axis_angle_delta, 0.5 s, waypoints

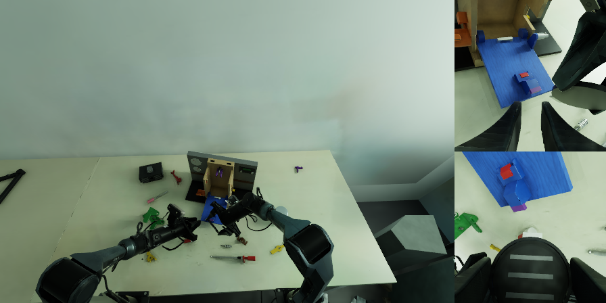R 264 -9 111, -5 64 -76, -63 -62 -48, 71. L 276 71 118, 50 -68 -54, -63 -71 31, 20. Camera -54 -41 936, 66 -3 -75, -3 -100 1

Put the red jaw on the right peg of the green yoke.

right position: 2.8 0.1 2.0; rotation: -0.71 -0.69 0.17 14.9; gripper: 3.1
left position: 7.5 2.2 -0.2; rotation: 0.47 0.05 0.88 13.4; gripper: 2.0
